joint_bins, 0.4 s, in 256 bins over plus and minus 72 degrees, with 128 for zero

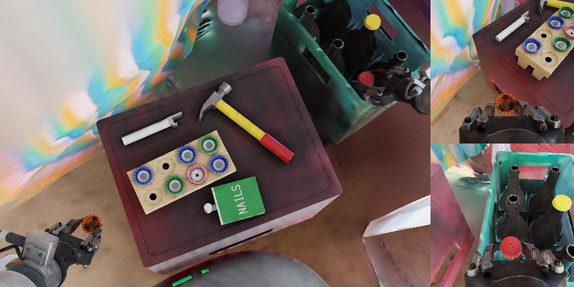R joints 47 2 -118 90 76 -7 -14, 449 -495 278, 60 22 -77, 34 -94 0, 48. L joints -70 -26 131 -139 -101 20 -27, 336 146 392, 40 -32 -86, -65 -76 -1, 36. Camera 136 -25 1389, 25 -10 -96, -36 -93 0

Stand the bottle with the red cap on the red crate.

128 128 128 128 128 128 128 128 113 157 164 138 155 127 131 0
